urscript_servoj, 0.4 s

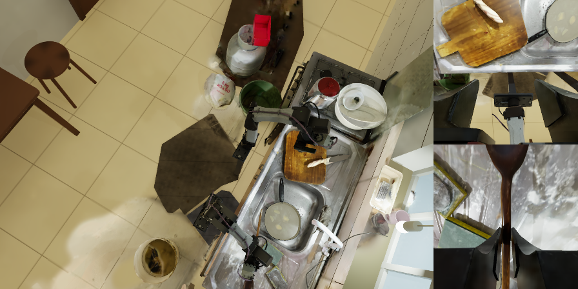R joints -10 97 49 -17 23 61, 333 -330 52, 30 -45 -84, -94 -28 -19, 14. L joints 11 85 111 -88 5 9, 270 271 355, 48 0 -88, 1 -100 0, 87. Camera 111 -330 1638, -16 28 -95, 87 49 0
servoj([-0.1811, 1.7001, 0.8566, -0.3042, 0.4061, 1.0674]) # right
rq_move(214) # right
servoj([0.1873, 1.4776, 1.9367, -1.5365, 0.0877, 0.1545]) # left
rq_move(0) # left

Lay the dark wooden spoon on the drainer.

servoj([-0.2503, 1.7371, 0.7999, -0.1293, 0.4138, 0.9926]) # right
rq_move(255) # right
